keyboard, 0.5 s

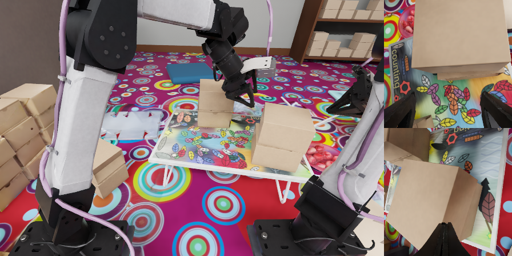R 362 231 422, -44 69 57, 84 54 0, 0. L 175 232 493, 65 76 -2, -33 26 -91, 58. Camera 623, 1 57 82, 100 -2 0

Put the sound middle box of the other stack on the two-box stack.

R> f58 w10 i1 e1 l2 L> d14 f53 i1 l1
